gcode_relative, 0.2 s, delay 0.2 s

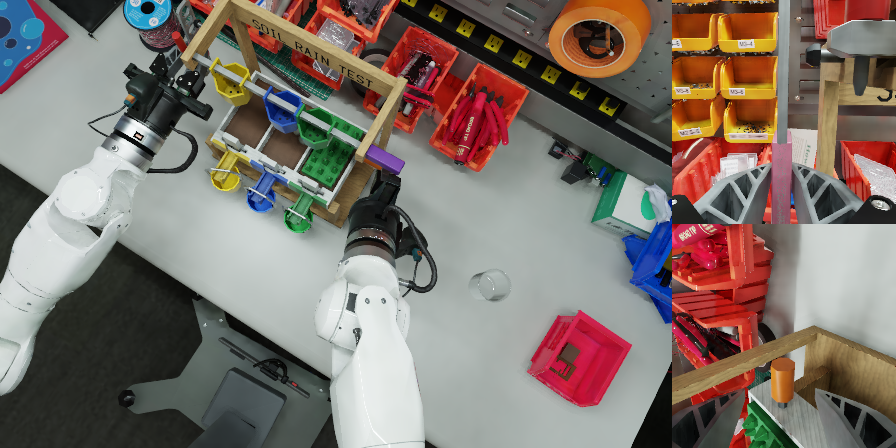R 705 -63 154, 75 23 -62, -64 2 -77, 44. L 751 281 218, 100 -3 0, -3 -100 0, 10. Camera 488 -102 921, 16 8 -98, 47 -88 0

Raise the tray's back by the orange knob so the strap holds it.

T1 G91 G1 X5.5 Y3.1 Z-4.5 A0.0 B0.0 C0.0 S45.3
T2 G91 G1 X0.1 Y-0.7 Z0.9 A0.0 B0.0 C0.0 S0.0
